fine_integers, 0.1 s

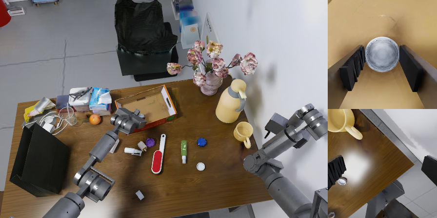R 420 -539 265, -3 0 -100, -69 -73 2, 96. L 740 125 29, 45 -36 -82, -62 -78 0, 41. Camera 18 10 1381, 49 -2 -87, -8 -100 -2
42029,-53899,26537,29114,-11578,-458,9600,74045,12464,2900,26626,-9351,8439,4095

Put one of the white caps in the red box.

42029,-53899,26537,29114,-11578,-457,9600,74135,12349,2593,26631,-9360,8411,3493
